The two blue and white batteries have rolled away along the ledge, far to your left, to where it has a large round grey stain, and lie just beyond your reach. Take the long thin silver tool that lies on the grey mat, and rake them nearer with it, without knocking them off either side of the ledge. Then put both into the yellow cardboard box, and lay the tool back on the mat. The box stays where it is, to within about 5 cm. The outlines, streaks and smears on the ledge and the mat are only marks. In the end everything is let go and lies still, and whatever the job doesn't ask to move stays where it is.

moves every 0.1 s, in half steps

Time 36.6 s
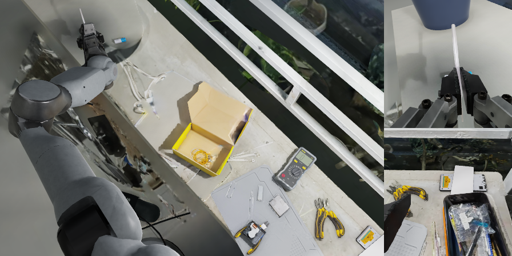C569 R611738238561556556568499427101e539703106 L399768457463541583593512535004e410678328

L501452504490520541500
L504486501477530559500
L504506496466536573500
L500496500463540585500
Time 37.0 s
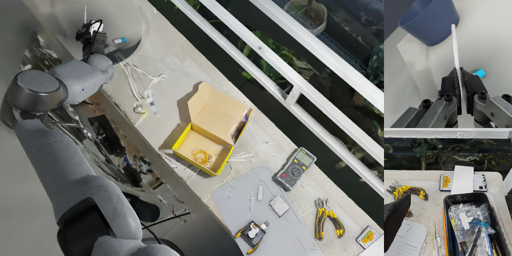C569 R611738238561556556568499427101e539703106 L400764457464540584581559506004e410671330

L499490504464542586500
L500496503463542588500e501488504
L500498500463542588500e501492504
L500498500463540585500
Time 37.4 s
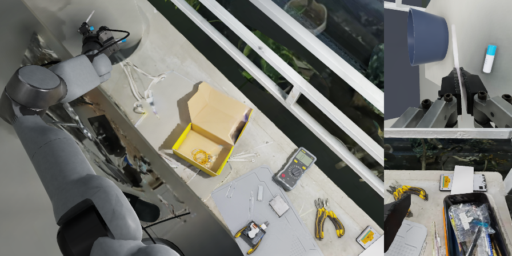C569 R611738238561556556568499427101e539703106 L400764457464540584522591466004e411668331

L499498501463542588500
L500496503463542588500
L497496500463540588500
L499494501464540586500
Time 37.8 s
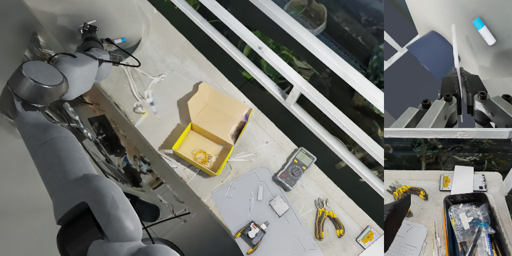C569 R611738238561556556568499427101e539703106 L400765457464540584449568446004e413665333

L499496501463540585500
L499498501461540586500
L497496503469536576500
L496496501474530565500
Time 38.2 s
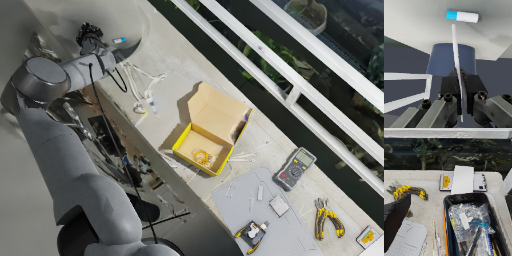C569 R611738238561556556568499427101e539703106 L401765457464541584410510457004e414664334

L496498499486514534500
L497498500497502506500
hold
hold
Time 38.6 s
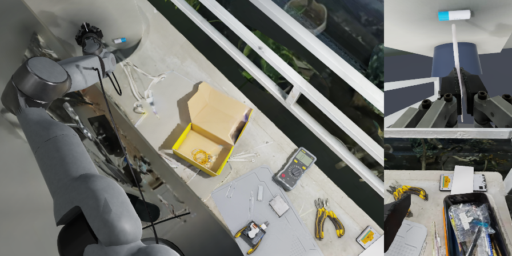C569 R611738238561556556568499427101e539703106 L400765457464541584408501460004e415665334

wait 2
L490504516
L481508532503502503500
L480512531
L486516520
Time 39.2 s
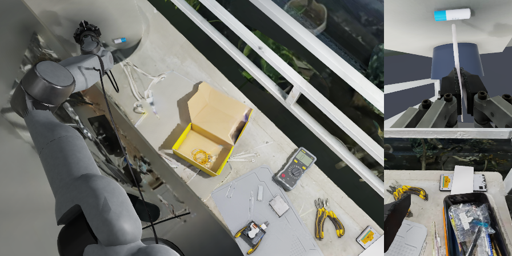C569 R611738238561556556568499427101e539703106 L397767461465540585408500461004e417670335

L491518511
L496520507
L506514492
L513502479
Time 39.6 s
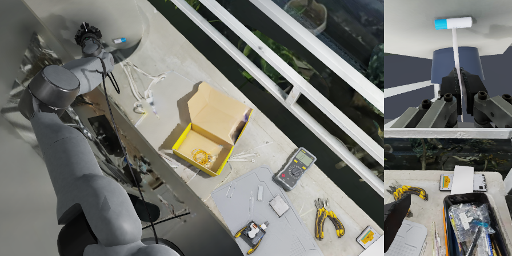C569 R611738238561556556568499427101e539703106 L398770461464539585408500461004e418673335

L517500466
L521504459
L526508455496500499500
L527508453
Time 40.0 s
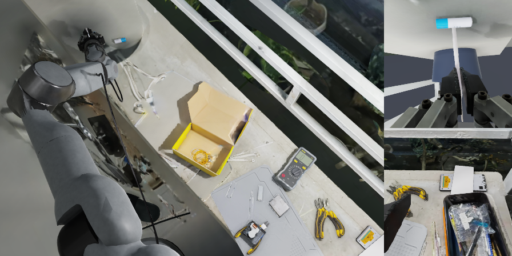C569 R611738238561556556568499427101e539703106 L401770454464539585408500461004e416667334

L526506455
L526508452496502499500
L526506452
L523504455
